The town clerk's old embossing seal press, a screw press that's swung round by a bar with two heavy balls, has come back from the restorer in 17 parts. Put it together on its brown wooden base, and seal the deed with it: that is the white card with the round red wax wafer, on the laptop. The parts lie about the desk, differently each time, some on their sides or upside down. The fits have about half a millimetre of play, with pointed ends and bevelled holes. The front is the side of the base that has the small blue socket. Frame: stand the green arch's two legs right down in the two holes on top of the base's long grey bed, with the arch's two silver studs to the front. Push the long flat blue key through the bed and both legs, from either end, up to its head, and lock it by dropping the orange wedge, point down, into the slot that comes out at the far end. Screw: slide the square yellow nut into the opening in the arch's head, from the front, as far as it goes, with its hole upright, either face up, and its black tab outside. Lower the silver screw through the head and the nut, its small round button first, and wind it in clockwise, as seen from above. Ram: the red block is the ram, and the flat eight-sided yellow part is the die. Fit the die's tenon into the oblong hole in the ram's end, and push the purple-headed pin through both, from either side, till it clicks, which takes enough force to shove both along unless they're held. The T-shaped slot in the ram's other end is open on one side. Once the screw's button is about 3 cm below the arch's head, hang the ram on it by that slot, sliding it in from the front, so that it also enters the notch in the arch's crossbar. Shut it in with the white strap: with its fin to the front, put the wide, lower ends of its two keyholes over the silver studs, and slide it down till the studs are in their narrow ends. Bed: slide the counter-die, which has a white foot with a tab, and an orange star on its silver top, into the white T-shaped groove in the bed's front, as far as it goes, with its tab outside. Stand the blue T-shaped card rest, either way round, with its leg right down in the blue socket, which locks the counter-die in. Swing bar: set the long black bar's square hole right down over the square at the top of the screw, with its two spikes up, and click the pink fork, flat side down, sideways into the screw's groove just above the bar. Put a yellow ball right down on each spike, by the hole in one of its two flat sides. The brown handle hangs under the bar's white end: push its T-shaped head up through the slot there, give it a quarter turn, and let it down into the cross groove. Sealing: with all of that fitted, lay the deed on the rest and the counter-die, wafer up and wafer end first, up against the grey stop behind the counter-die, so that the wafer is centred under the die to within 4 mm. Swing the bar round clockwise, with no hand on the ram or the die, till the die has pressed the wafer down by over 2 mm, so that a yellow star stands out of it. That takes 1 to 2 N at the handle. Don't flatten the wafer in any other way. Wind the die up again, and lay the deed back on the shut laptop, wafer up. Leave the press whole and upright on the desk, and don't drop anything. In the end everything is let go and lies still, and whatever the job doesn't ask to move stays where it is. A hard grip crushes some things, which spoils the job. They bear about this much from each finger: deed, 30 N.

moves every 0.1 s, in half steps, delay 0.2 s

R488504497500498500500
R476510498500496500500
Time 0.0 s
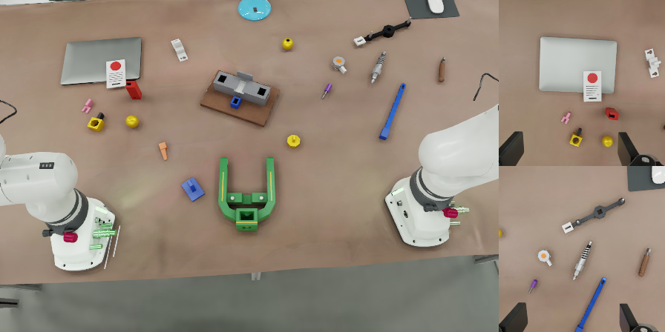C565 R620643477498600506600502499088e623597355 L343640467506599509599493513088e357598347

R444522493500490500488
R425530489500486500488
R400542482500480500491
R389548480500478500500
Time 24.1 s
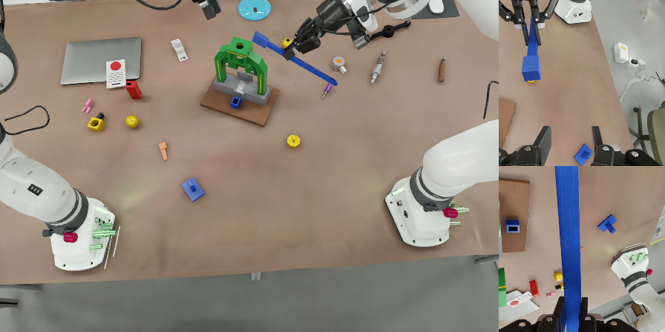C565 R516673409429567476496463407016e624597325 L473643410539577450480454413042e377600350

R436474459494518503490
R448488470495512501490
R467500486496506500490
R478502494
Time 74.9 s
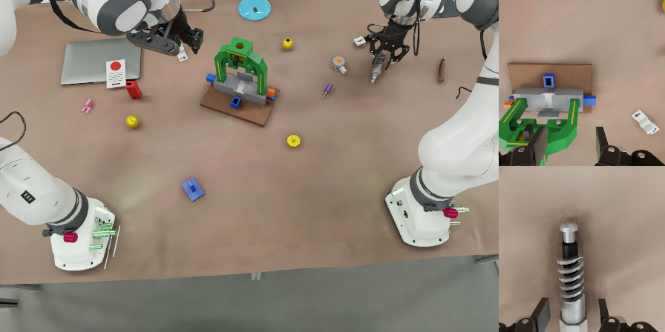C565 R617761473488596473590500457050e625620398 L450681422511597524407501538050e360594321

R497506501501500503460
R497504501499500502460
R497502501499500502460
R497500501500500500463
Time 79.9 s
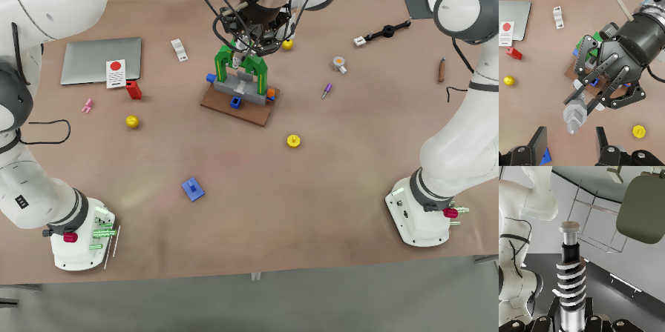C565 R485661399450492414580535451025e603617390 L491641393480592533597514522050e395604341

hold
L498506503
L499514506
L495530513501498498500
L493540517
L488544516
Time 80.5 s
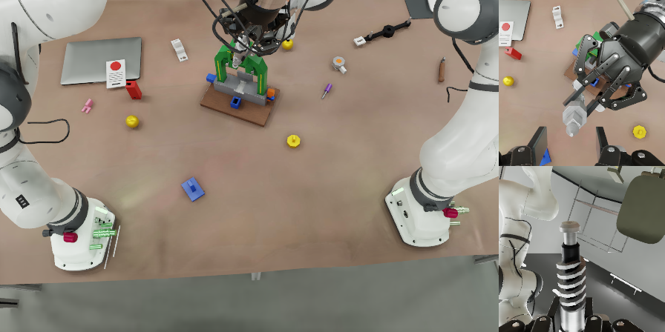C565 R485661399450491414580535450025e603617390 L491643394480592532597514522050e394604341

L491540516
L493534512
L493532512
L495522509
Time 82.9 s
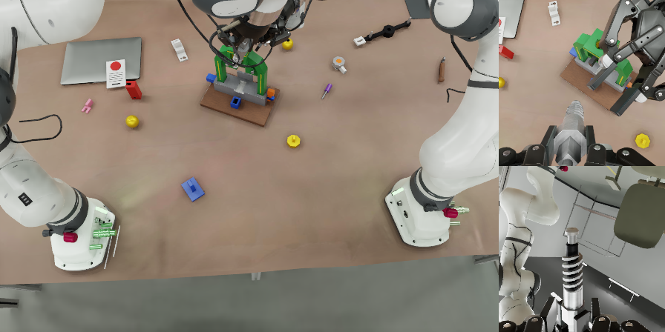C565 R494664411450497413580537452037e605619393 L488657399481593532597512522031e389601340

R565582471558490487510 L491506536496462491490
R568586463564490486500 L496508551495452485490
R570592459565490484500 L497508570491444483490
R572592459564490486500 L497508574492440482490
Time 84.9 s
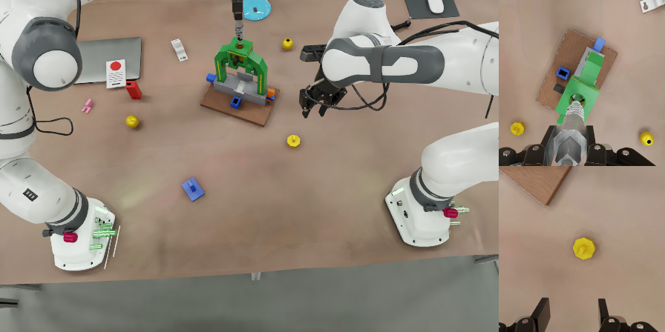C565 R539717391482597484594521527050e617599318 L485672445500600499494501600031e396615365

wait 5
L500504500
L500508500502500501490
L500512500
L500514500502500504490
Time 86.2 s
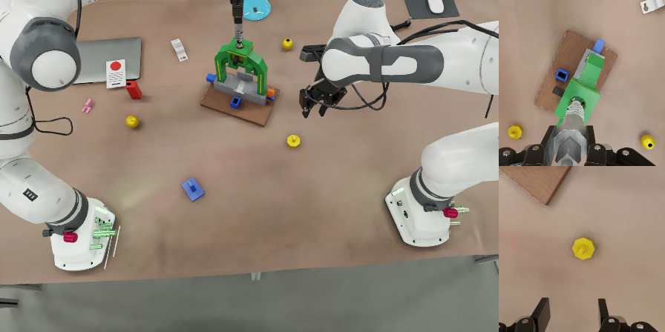C565 R539718391483597484594521527050e617598318 L484675444499600500494500600031e396615365

L500512500
L499512502
L499512502
L500512500
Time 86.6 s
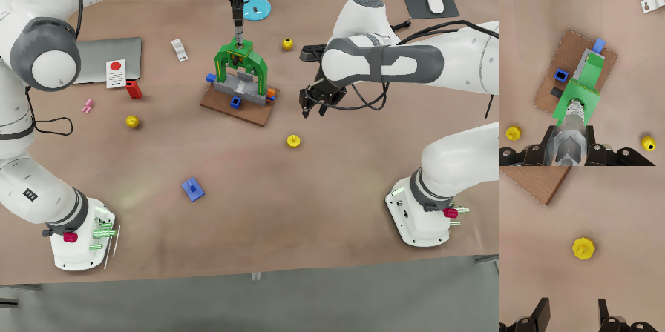C565 R539718391483597484594521527050e617598318 L484678445499600500494500600031e396614365

L500512500
L500512500
L499512502
L500512500
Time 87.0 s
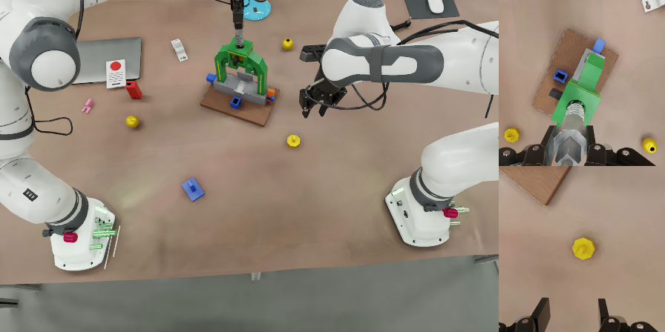C565 R539718391483597484594521527050e617598318 L484681445499600500494500600031e395614365

L500510500
L500512500
L499512502
L499512502
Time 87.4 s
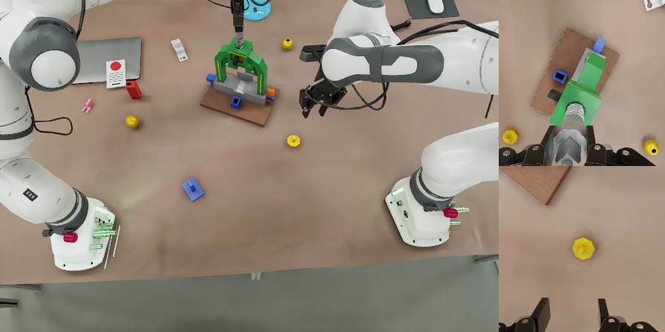C565 R539718391483597484594521527050e617598318 L485683445499600500494500600031e395614365

L500512500
L500512500
L500512500
L499512502
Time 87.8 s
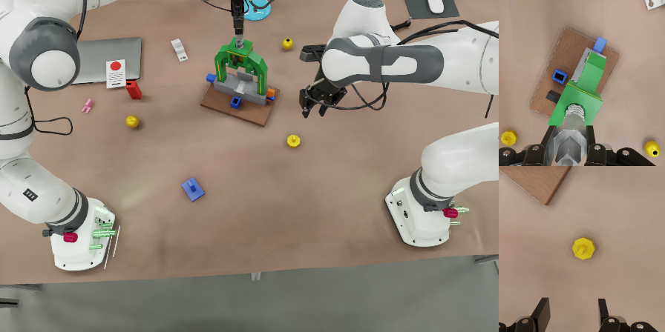C565 R539718391483597484594521527050e617598318 L485686445499600500494500600031e395614365

L499512502
L500510500
L500512500
L500512500
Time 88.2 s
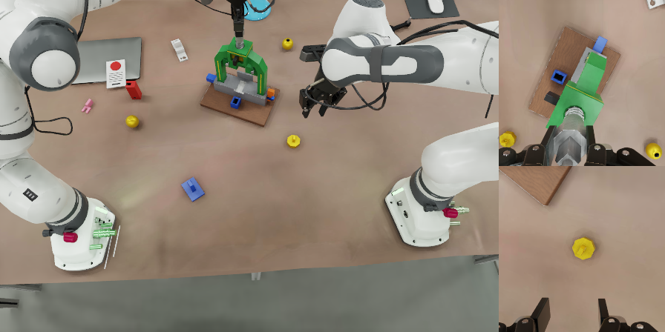C565 R539718391483597484594521527050e617598318 L484688445499600500494500600031e395614365

L499512502
L500510500
L500508500
L500508500
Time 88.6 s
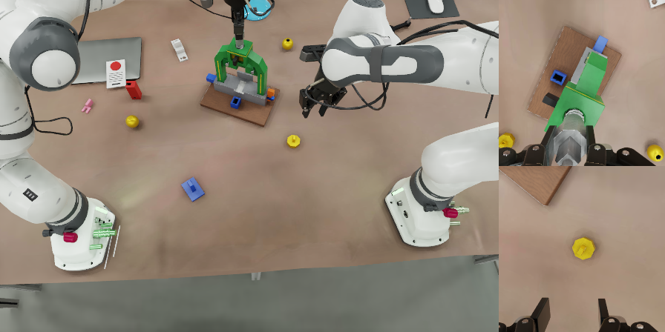C565 R539718391483597484594521527050e617598318 L484690445499600500494500600031e395614365

L500508500
L500508500
L500508500
L500508500
L500506500
L500506500
L500508500
L500508500500524500490
L500508500500548500490
L499508502500578500490
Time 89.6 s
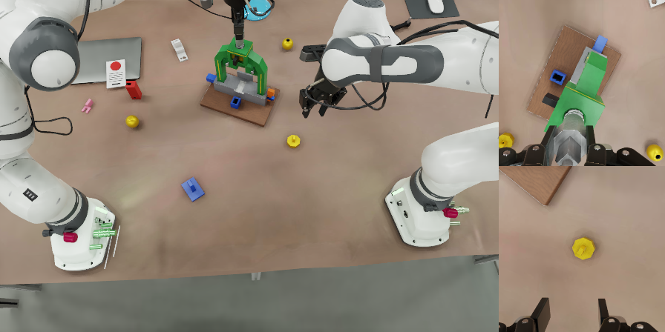C565 R539718391483597484594521527050e617598318 L484691445499600501498499600031e395614365

L498510503500602500490
L500510504500608500490
L501510503500606500490
L501508503499564502490
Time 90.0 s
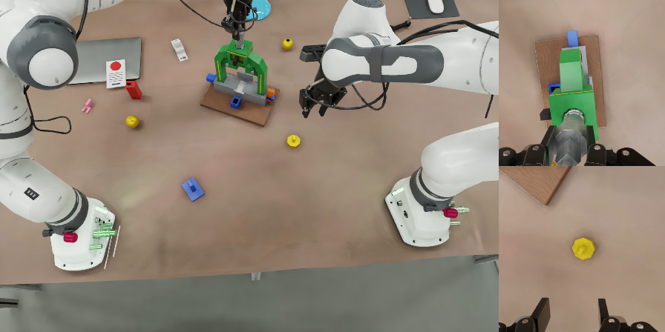C565 R539718391483597484594521527050e617598318 L484691445500600501557499582031e394614365

L501508503499566502490
L502510504501598503490
L501510503500608500490
L501510503500608500490
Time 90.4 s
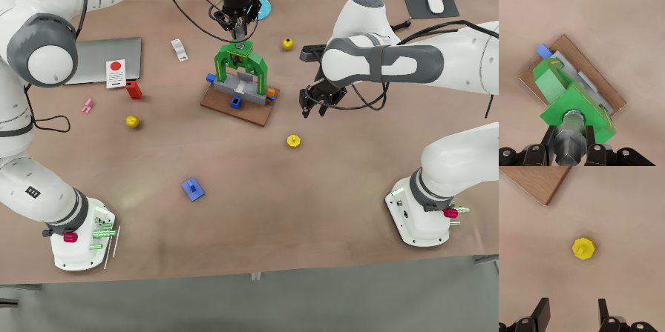C565 R539718391483597484594521527050e617598318 L485691445501600501595499533031e394615367

L502510501500606500490
L502508501499564502490e493508517
L502508501499564502490e492510518
L502510501499596502490
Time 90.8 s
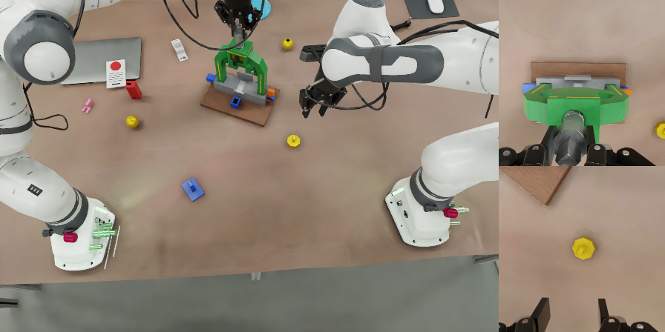C565 R539718391483597484594521527050e617598318 L485692445501600501592499460031e393615368

L500510500500608500490
L500510500498608499490
L500510500498610499490
L500510500500606500490
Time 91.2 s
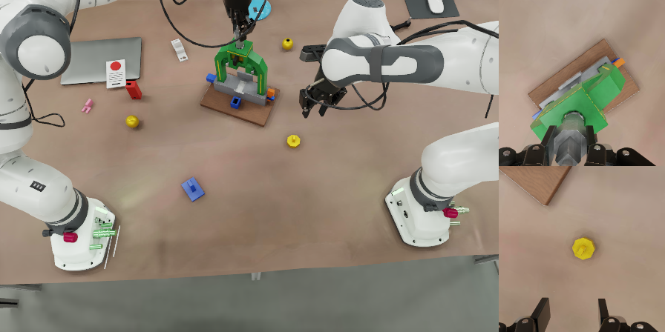C565 R539718391483597484594521527050e617598318 L485693445501600500544500410031e391616371

L498508499500564500490
L498508499500564500490
L500510500499596502490
L497510501499606502490
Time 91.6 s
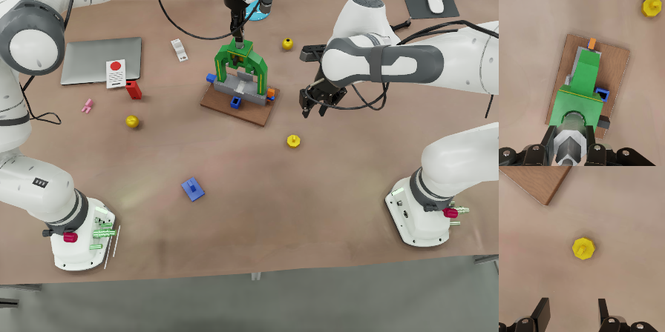C565 R539718391483597484594521527050e617598318 L485693445501600499479500402031e389617373

L497510501499608502490
L497510501500608500490
L497510501500608500490
L496510502498602499490
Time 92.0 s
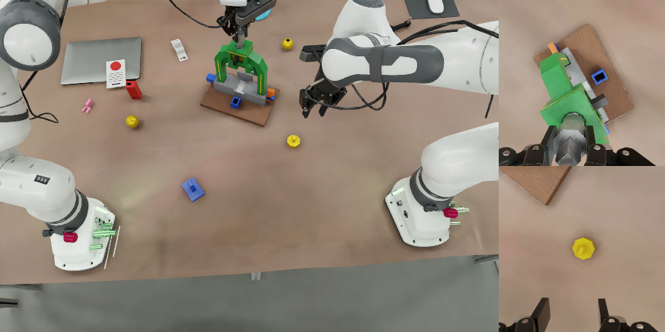C565 R539718391483597484594521527050e617598318 L485694444500600499421499439031e387618375

L496508502497560501490
L498508503499564502490
L496510502502598501490
L496508502500584500490e491508511
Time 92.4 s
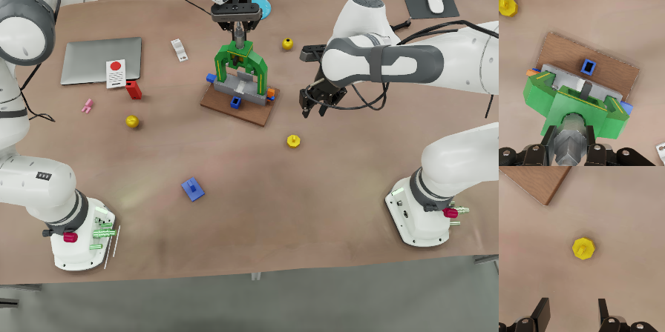C565 R539718391483597484594521527050e617598318 L485694444500600499400500501031e384619377

L498508503498560499490e493508512
L499508502499530502490
L499508502
L498506503500500500514
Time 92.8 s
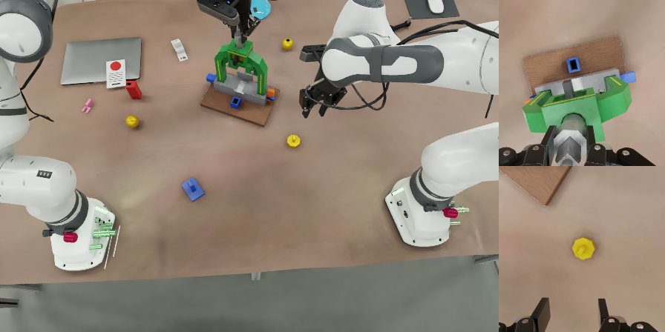C565 R539718391483597484594521527050e617598318 L485694444499600500419499559031e383620379

L499506502500500500513
L499506502500476500513
L501502503500454500507
L502498501500428500500
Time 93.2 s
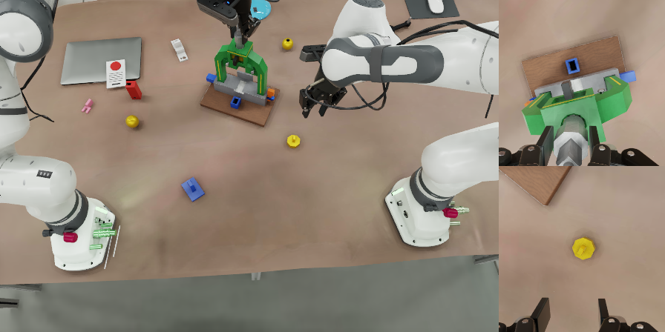C565 R539718391483597484594521527050e617598318 L485695444499600500420499560037e383621380

L503496499500404500500
L503496499500398500500
L503498499500400500500
L502500501500400500500
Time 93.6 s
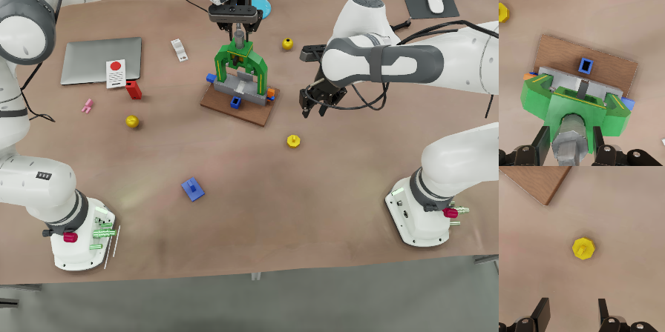C565 R539718391483597484594521527050e617598318 L485695444500600499400500500044e384619378

L502498501499400502500
L502498501499400502500
L503496502502398501500
L502496501502398501500
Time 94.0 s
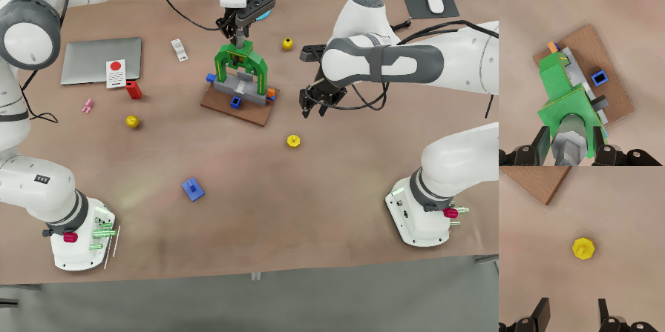C565 R539718391483597484594521527050e617598318 L485696445500600498429499430044e387618375

L500498500500400500500
L499500502500400500500
L500498504500400500500
L502496501500400500500
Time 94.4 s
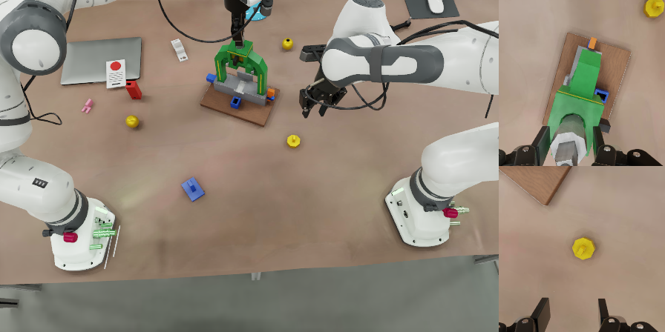C565 R539718391483597484594521527050e617598318 L485695444501600499490499401044e389617373

L502496501500400500500
L500496500500422500500
L502496501500444500500
L500498500500472500477
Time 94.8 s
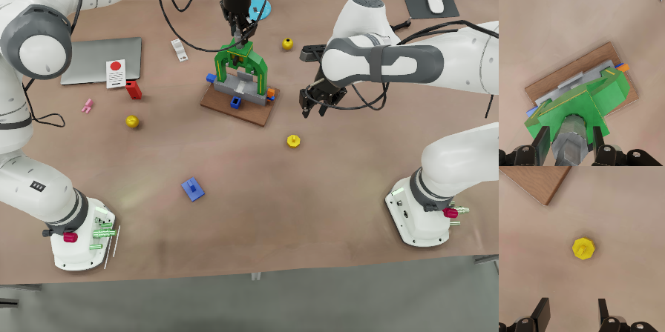C565 R539718391483597484594521527050e617598318 L485696445502600500567499426044e391617371

L500498500500494500477
L500498500500500500481
L499498502500500500490
L499498502500500500491
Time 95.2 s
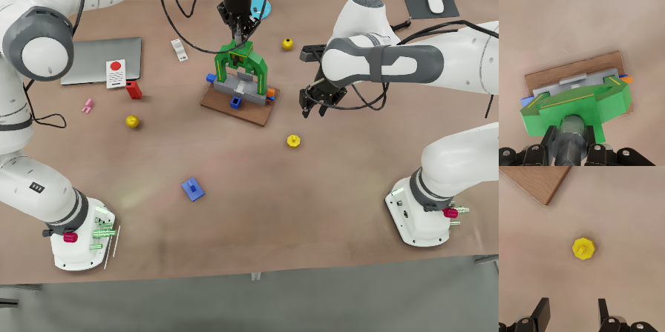C565 R539718391483597484594521527050e617598318 L485696445502600500580499440031e392616370

L499498502500500500491
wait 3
L500498500502524501490
L500500500502548501490
L501502498500578500490
L500504500498602499490
L500504500500610500490
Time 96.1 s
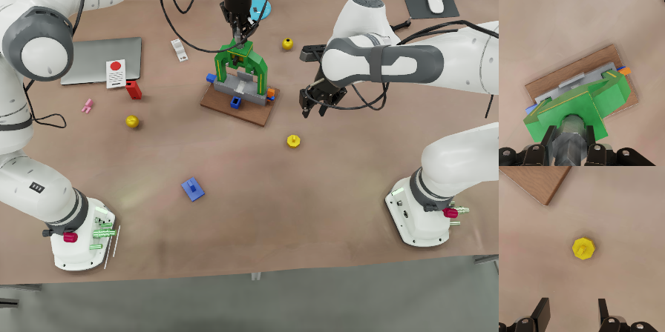C565 R539718391483597484594521527050e617598318 L485696445501600500567500426031e392616370

L499502497500606500490
L499502497500564500490
L500502500500564500490
L500502500500598500490
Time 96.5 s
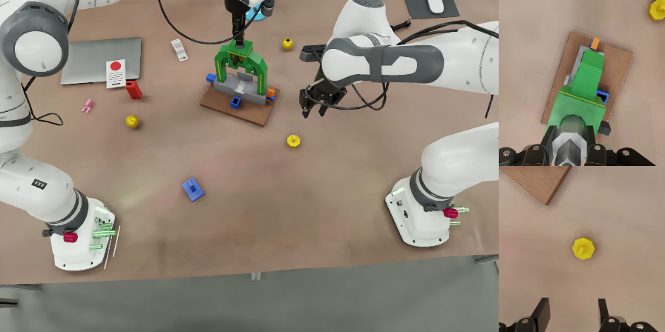C565 R539718391483597484594521527050e617598318 L485696445500600499494499400031e390617372

L498502499500608500490
L497502501499604497490
L498502499501562498490
L500502500500566500490
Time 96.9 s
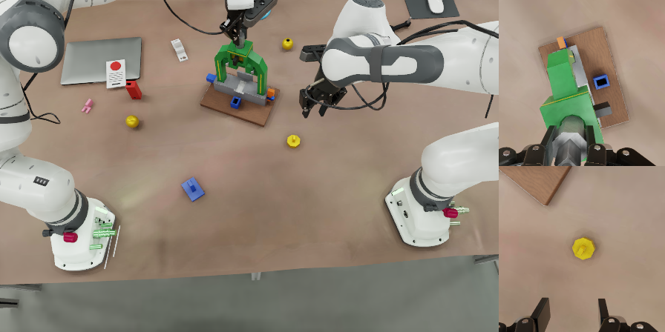C565 R539718391483597484594521527050e617598318 L485697444500600499436499424031e388618374

L500502500502600501490
L499502502498586499490
L499500502498562499490
L500500500500530500490
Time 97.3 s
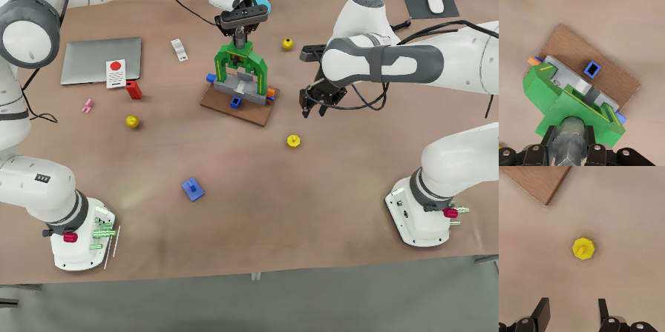C565 R539718391483597484594521527050e617598318 L485697444499600499403499477031e386619376

hold
hold
hold
L500500500500500500514
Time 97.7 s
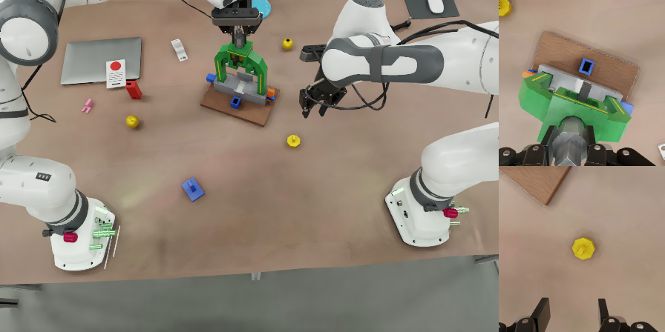C565 R539718391483597484594521527050e617598318 L485697444499600499400499504031e385620378

L500502500500500500512
R496506500504496498500 L500496500500500500512
R492512502505492496500 L500488500
R482532503509484492516 L500472500
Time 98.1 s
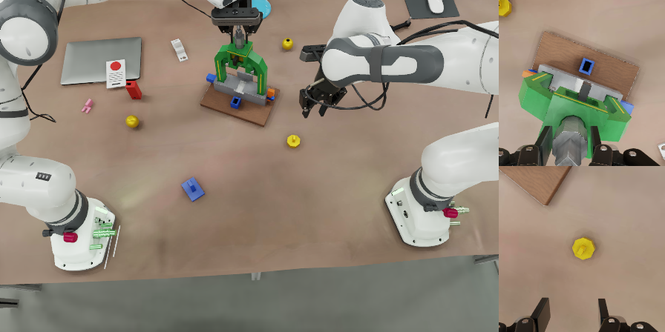C565 R539718391483597484594521527050e617598319 L485697444499600499400499504041e385620378

R477548508513478489516 L500460500
R472572509516474488513 L498446499
R472582509517472487500 L498440496499498502500
R475586511513476489500 L485438498499488502500
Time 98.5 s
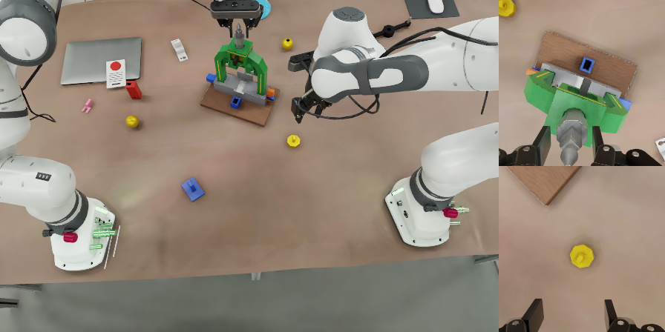C565 R535725391491599490590512542064e613597326 L485691445499600499400499503043e385619377

R478582510512482491500 L475440499499478502500
R490568510507490495500 L451448502500462504506
R493556505506494497500 L436454503500450504507
R498532503 L423464502500440504505
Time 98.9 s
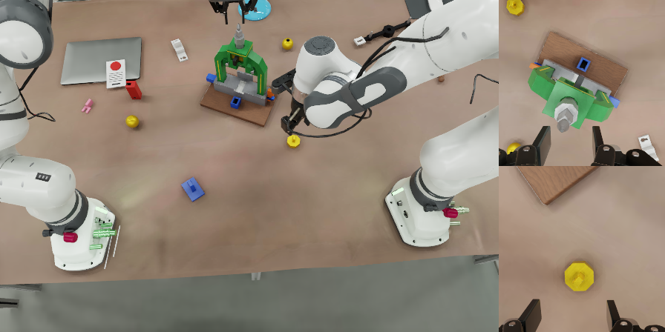C565 R530743393499600498582502557066e606598346 L481678445498600499401498490044e385616374

R500518504 L417474501499432506500
R501504503 L412488500500432507500
L417494501500432507500
L415502500501430505500
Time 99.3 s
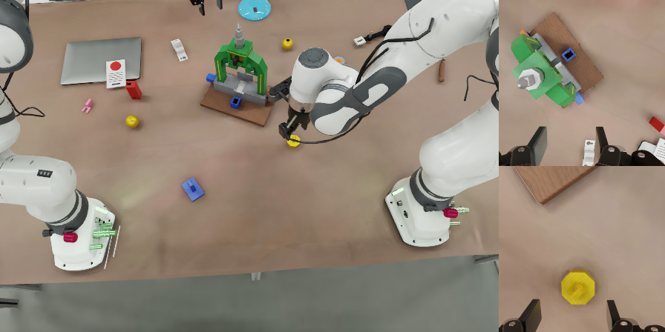C565 R530749393500600500581500558066e605600357 L464670446494600497417494445050e379609367

L415506500500430504500
L415514500500432504500
L417518501501432505500
L417526501501430505500
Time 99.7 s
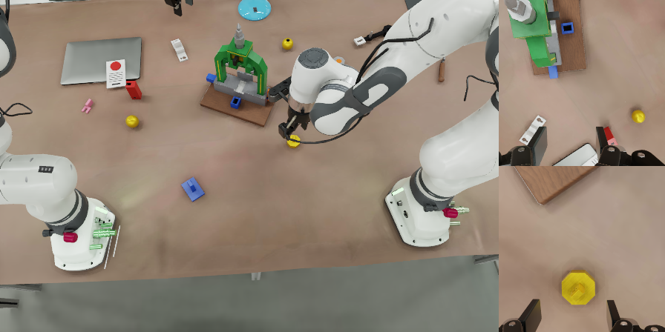C565 R529749393500600500581500558066e604600358 L447670447492599494451491413050e374604360

L415530500501430505500
L417538501501432505500
L417542501501432505500
L418550499500432504500
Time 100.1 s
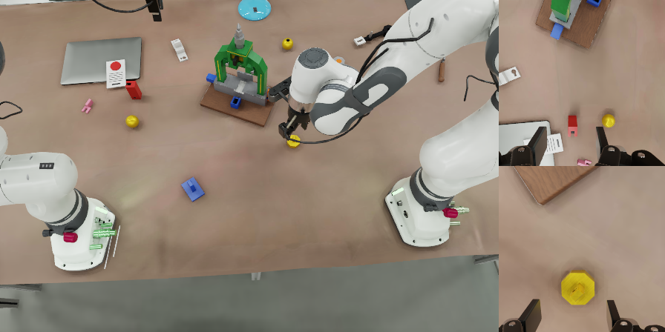C565 R530749393500600500581500558066e604600358 L429674447491599490503490401050e371600353

L415552500501430505500
L416560498501430505500
L419566497501432505500
L418576499501432505500
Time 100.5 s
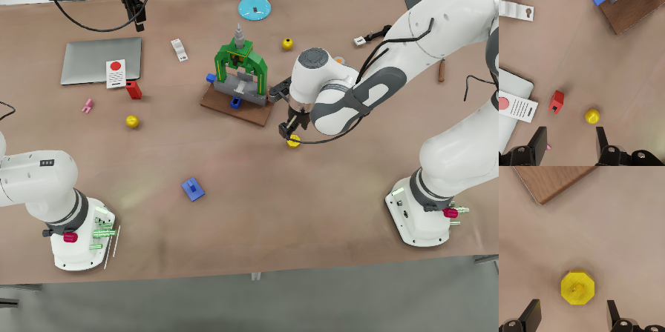C565 R530749393500600500581500558066e604600357 L408686448492599485559493420050e367599349

L418582502501434505500
L431578500502444504500
L444572500502452504500
L463548500501466503500
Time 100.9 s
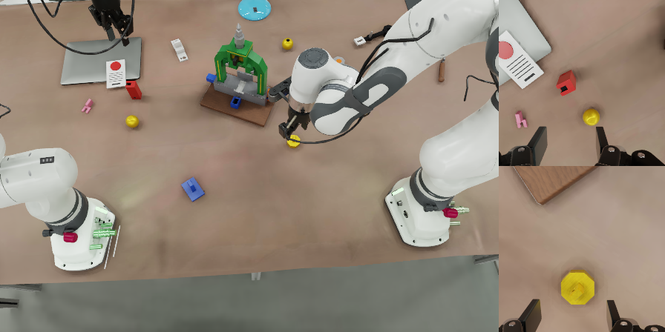C565 R530749393500600500581500558066e604600357 L390702447496598483591497459050e365598349

L477532500502480501500
L490510501502490501500
hold
hold
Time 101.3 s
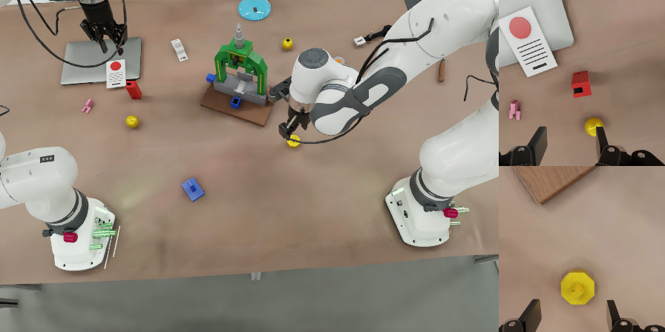C565 R530749393500600500581500558066e604600357 L383711447498598482598498480050e363599351

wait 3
R500508500
R500516500
R500534500
R498546503
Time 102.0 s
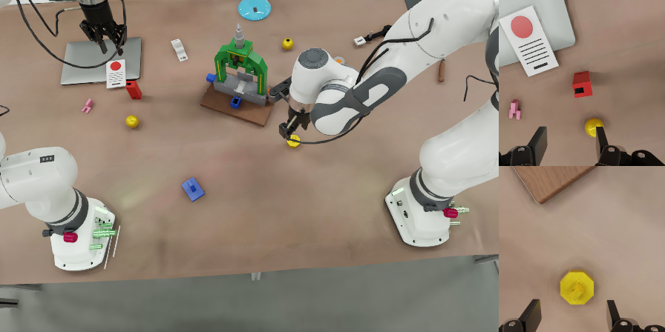C565 R530750393500600500581499558066e604600359 L383711447498598483598499481050e363599350

R496550502499498502500
R494546503
R496538502
R496536502
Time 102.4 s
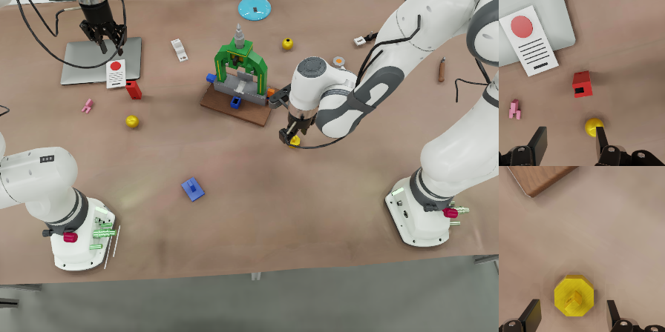C565 R530759393500600500581500559066e602604368 L383711447498598483598499481050e363599350

R496526502
R495518501
R496506500500500500460
R496502500500500500460
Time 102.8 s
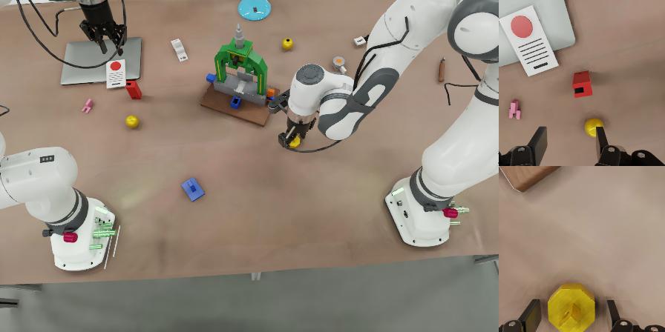C565 R530765393500600500581500559066e599608374 L383711447498598483598499481050e363599350

R497502501500500500460
R499502502500500500460
R498502499500500500460
R498502499500500500460
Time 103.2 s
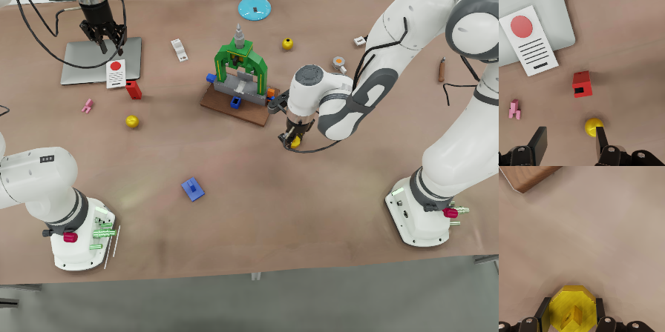C565 R530765393500600500581500559045e598608374 L383711447498598483598499481050e363599350

R500494500500500500460
R500488500
R502470501
R503456502500498500490
